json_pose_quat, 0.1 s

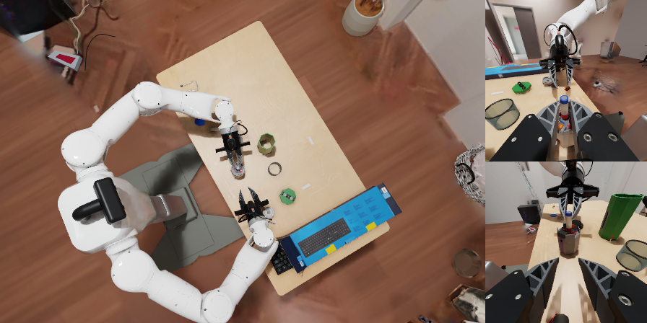R 423 -119 69, 7 86 -51, 100 -9 0, 36. L 437 -11 105, -19 -92 -34, -98 20 -1, 13. Camera 388 -162 1407, 6 12 -99, 90 -43 0
{"right": {"position": [0.423, -0.119, 0.069], "rotation": [0.336, -0.640, -0.586, -0.365], "gripper": 0.036}, "left": {"position": [0.437, -0.011, 0.105], "rotation": [0.444, 0.515, -0.637, 0.363], "gripper": 0.013}}

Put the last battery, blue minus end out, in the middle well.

{"right": {"rotation": [0.337, -0.640, -0.586, -0.366], "gripper": 0.035}, "left": {"position": [0.435, -0.010, 0.101], "rotation": [0.443, 0.516, -0.638, 0.361], "gripper": 0.000}}
